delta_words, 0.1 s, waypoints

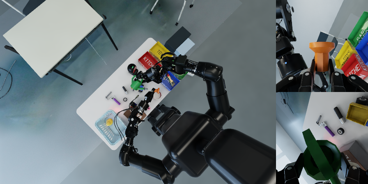R 1 758 159, -70 65 -31, 71 68 -19, 69. L 120 724 82, 57 7 82, 26 93 -25, 25. Camera 1047, 0 100 10, 100 0 0

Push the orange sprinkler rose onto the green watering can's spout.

R right 1 down 1 away 1 tipaway 0 close 41 L left 4 up 1 away 3 tipright 3 close 25
